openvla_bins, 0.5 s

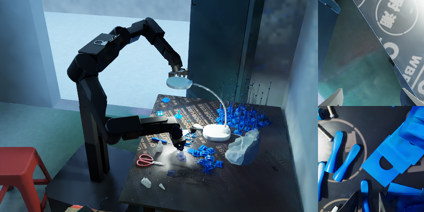R 115 222 1784, 26 76 60, 24 55 -80, 21. L 133 -150 2223, 19 90 39, -71 40 -58, 60. Camera 1204, 0 -83 -56

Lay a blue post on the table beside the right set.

129 127 128 128 127 128 0 128 128 128 128 128 128 153
